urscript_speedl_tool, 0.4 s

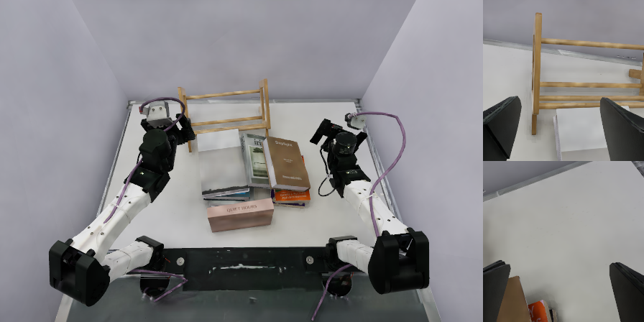R 314 727 553, 23 22 95, 94 19 -27, 86. L -209 640 538, -2 5 100, 98 -19 3, 73. Camera 956, 0 85 52, 100 0 0

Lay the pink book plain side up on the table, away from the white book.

speedl(in_tool([0.000, 0.000, 0.000, 0.00, 0.00, 0.00]), a=5) # right
rq_move(0) # right
speedl(in_tool([-0.063, 0.113, -0.114, -0.77, -0.65, 0.64]), a=5) # left
rq_move(41) # left
